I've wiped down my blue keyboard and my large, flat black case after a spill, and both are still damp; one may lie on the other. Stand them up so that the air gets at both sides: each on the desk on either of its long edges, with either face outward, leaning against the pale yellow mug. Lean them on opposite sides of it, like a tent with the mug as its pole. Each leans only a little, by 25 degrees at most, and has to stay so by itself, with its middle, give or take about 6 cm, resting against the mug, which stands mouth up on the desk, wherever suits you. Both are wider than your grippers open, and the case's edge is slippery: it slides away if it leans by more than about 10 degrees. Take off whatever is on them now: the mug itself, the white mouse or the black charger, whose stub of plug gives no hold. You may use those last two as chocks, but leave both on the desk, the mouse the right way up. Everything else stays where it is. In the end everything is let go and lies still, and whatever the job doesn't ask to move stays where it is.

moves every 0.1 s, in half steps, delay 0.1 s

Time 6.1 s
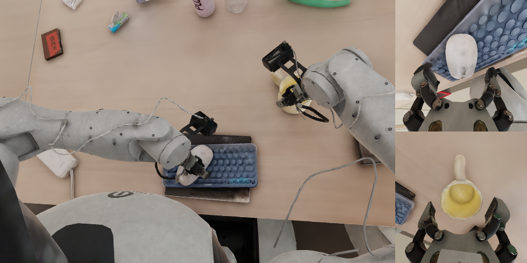C571 R519698324479594527579500561121e570625240 L446703276500600493577496437111e370619286

R502518498500498498494 L500514500
R502518498 L500514500
R498518498 L500514500
R500512498 L500512498
R500506498 L500506498
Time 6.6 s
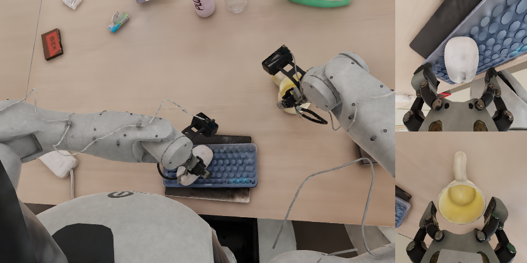C571 R519701324479594527579499562115e570626240 L446706276500600493577496437111e371620285

hold
hold
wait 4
R500500500500500500463 L500500500500500500460
R498500500500500500463 L500500500500500500460
R498500500500500500474 L500500500500500500460
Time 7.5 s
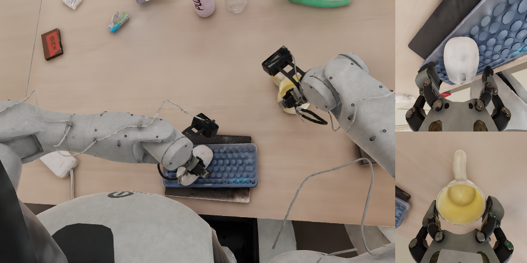C571 R519702324479594527579499562104e569626240 L446706276500600493577496437089e371621285

R498502500500500500475 L500500500500500500478
R500482500500498502475 L500480500500500500489
R500462500 L500460500500500500489
R512460529500486500490 L492454523502498500489
R521466559502472500490 L481456546
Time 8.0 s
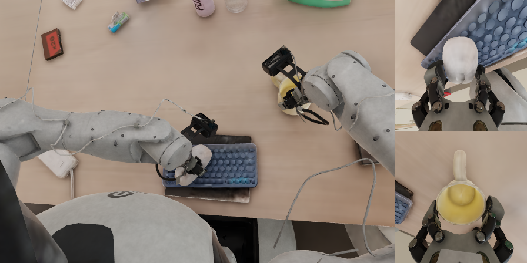C571 R519700323479594525578501563104e570625239 L446703275500600493577496436069e371619286

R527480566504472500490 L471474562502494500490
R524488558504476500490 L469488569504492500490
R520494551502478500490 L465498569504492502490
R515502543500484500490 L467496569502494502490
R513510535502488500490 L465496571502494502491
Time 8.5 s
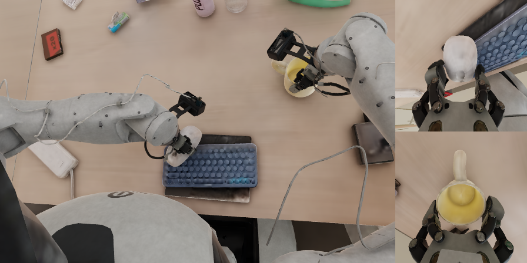C571 R524697335473594519558500581104e565626249 L439698290500600496579497439063e364613286

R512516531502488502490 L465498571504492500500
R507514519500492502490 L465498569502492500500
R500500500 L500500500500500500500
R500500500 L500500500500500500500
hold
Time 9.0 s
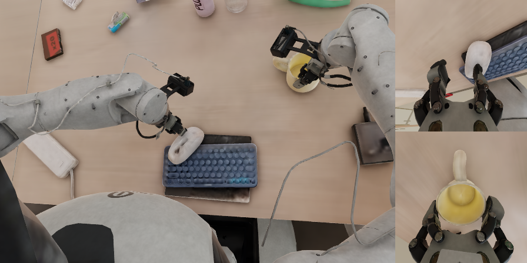C571 R526700339471594517552501585104e562628253 L434698301500600497581499442058e361611286

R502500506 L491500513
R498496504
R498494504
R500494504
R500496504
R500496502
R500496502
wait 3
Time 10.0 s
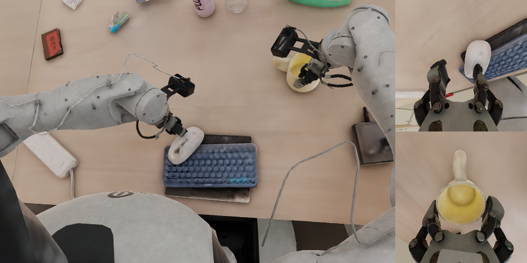C571 R526700339471594517552501585104e562628253 L433698302500600497581498442058e361611286

hold
R500504502 L512498479492502501540
R498506506 L525494458482506501540
R498508506 L530500452480506500540
R496506504 L529508454482506499524
R498504500500500500517 L516534467488504501512e524508504
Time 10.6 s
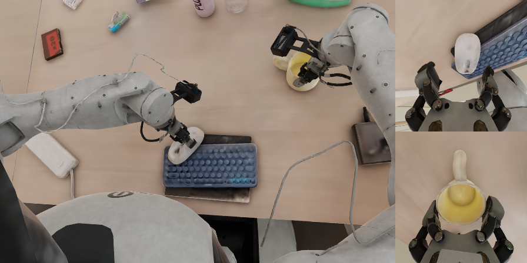C571 R526701341471594518553500585104e561628254 L438698295500599486579492440105e364612287

R498504500500500500517 L507552481e518512501
R500504500500500498514 L493552492500500502496
R502504498 L497542490
R500480496 L497524492
R500460496 L500510496
